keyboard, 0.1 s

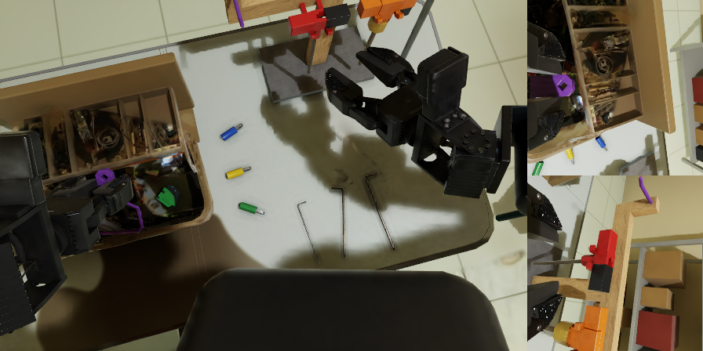R 133 574 319, -48 40 78, 85 0 53, 46. L -241 588 128, 3 83 56, 100 -5 2, 26. Camera 780, 0 97 23, 100 0 0

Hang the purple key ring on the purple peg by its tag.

L> d1 r2 w4 i1 x26
